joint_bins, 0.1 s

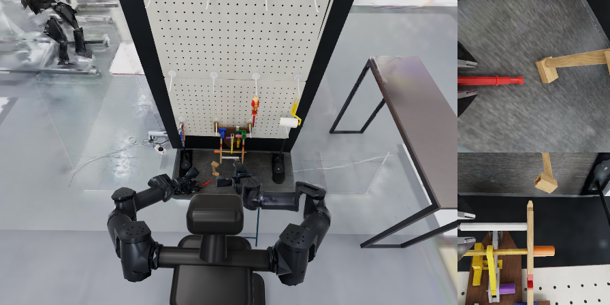R joints -55 -36 91 -115 2 68 -10, 537 -70 245, 89 20 -41, 43 -1 91, 20. L joints -46 36 -85 -65 50 15 -14, 503 146 20, 39 -51 -77, -79 -61 0, 26. Camera -149 -43 1369, 55 1 -83, 3 -100 1

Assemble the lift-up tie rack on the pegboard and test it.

128 128 128 128 128 128 128 46 128 128 128 128 128 128 128 55
